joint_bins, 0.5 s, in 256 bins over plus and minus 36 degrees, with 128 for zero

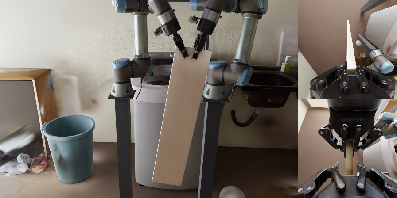R joints -124 -107 106 -101 -106 -126, -380 -120 352, 0 33 -94, 100 1 0, 66. L joints 287 -97 100 -101 -62 -71, -377 -77 360, 1 -48 -88, 100 1 1, 21. Camera -1602 1 600, 93 7 -36, 8 -100 0

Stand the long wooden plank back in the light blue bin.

130 128 123 134 128 130 192 128 128 128 128 128 128 0
